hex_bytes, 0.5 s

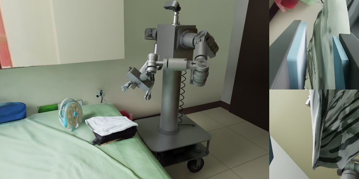R 12 438 1586, 8 -28 -96, 78 61 -11, 56. L -6 407 1210, -33 53 78, -76 -64 11, 12. Camera 923, 0 34 94, 100 0 0

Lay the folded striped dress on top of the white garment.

7C983195480D8107EB523800800800800800800FFF
